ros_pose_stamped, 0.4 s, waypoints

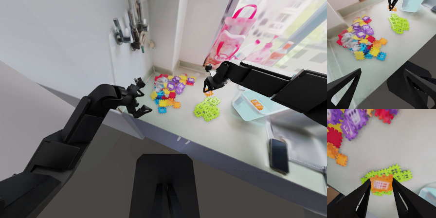R 606 -251 106, 9 14 -99, 37 -92 -9, 47. L 470 108 163, 34 -63 -70, -89 -47 -1, 99. Base. Camera 218 23 531, 51 0 -86, 1 -100 1
right_pose: {position: {x: 0.6057, y: -0.2508, z: 0.1059}, orientation: {x: -0.979, y: -0.186, z: -0.055, w: 0.059}}
right_gripper: {position: 0.0472}
left_pose: {position: {x: 0.4703, y: 0.1083, z: 0.1627}, orientation: {x: 0.788, y: -0.478, z: 0.333, w: 0.198}}
left_gripper: {position: 0.0990}
base: {forward: 0.0000, left: 0.0000, turn_left: 0.000}

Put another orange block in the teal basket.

right_pose: {position: {x: 0.5898, y: -0.3922, z: 0.1473}, orientation: {x: -0.975, y: -0.180, z: -0.116, w: 0.051}}
right_gripper: {position: 0.0418}
left_pose: {position: {x: 0.4703, y: 0.1082, z: 0.1627}, orientation: {x: 0.788, y: -0.478, z: 0.334, w: 0.198}}
